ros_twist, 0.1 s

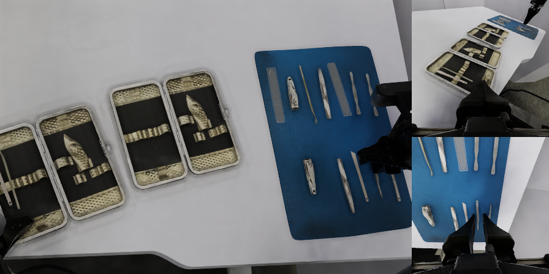R 257 -492 26, 1 0 -100, 13 -99 0, 15. L 171 29 18, 49 -63 -60, -73 -68 11, 0. Camera 2 -13 851, 32 -23 -92, -6 -97 22

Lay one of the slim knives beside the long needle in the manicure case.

right_twist: {linear: {x: -0.001, y: 0.000, z: -0.023}, angular: {x: 0.00, y: 0.00, z: 0.00}}
right_gripper: {position: 0.016}
left_twist: {linear: {x: 0.003, y: 0.005, z: 0.000}, angular: {x: 0.00, y: 0.00, z: 0.00}}
left_gripper: {position: 0.000}
